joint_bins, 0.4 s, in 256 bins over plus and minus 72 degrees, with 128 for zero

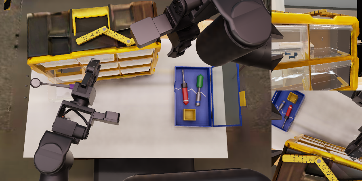R joints -70 -33 75 -118 18 56 92, 405 -38 376, 0 15 -99, 91 42 6, 56. L joints -148 171 -177 -117 -85 -16 2, 380 175 254, 95 -29 -14, -14 4 -99, 28. Camera 164 49 975, 18 0 -98, -1 -100 0

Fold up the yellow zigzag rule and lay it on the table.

119 137 129 150 111 126 122 136 128 128 128 128 128 128 128 69
